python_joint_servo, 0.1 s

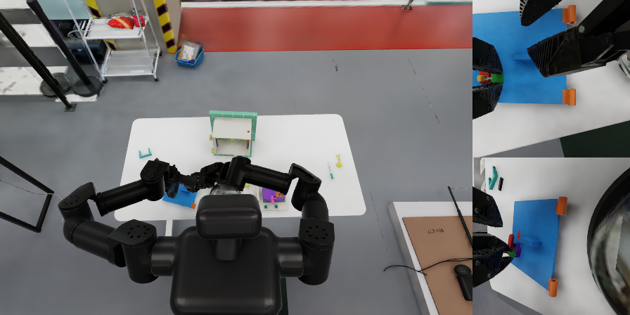R joints -57 -15 76 -97 137 -50 -15, 384 207 89, 7 70 -71, -100 8 -1, 26. L joints -57 66 -83 -124 -19 45 -74, 357 277 48, 0 4 -100, -97 25 1, 11. Camera -122 -30 1256, 49 1 -87, 1 -100 -1
right.servo_j([-1.000, -0.260, 1.329, -1.686, 2.396, -0.868, -0.264])
right.gripper.move(0.026)
left.servo_j([-0.986, 1.152, -1.441, -2.168, -0.332, 0.789, -1.288])
left.gripper.move(0.011)

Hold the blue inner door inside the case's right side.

left.servo_j([-0.987, 1.164, -1.435, -2.154, -0.324, 0.768, -1.281])
left.gripper.move(0.000)
